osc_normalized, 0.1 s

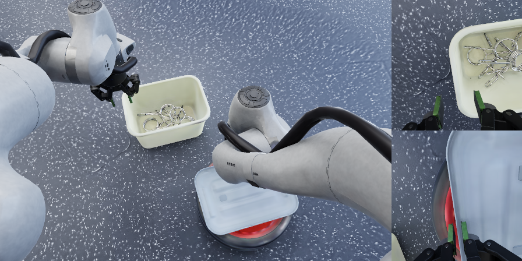R 415 -93 113, 0 0 -100, -95 -31 0, 13. L 557 265 214, -1 0 -100, 30 -96 0, 49. Camera 53 14 957, 48 2 -88, 4 -100 0

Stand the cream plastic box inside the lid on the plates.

[0.015, 0.007, 0.078, 0.000, -0.001, 0.023, 0.44, 0.000, 0.000, 0.000, 0.000, 0.000, 0.000, -0.09]
